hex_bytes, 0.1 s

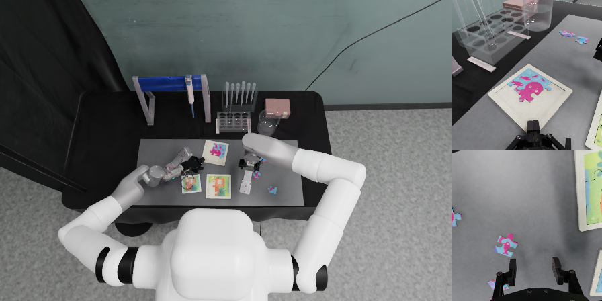R 108 1139 380, 1 100 3, -98 0 22, 51. L -101 1169 428, 73 47 50, 56 0 -83, 0. Camera 1186, 1 93 38, 100 -1 0

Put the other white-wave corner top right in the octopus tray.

89A6C67F980882181B432800800800800800800FFF
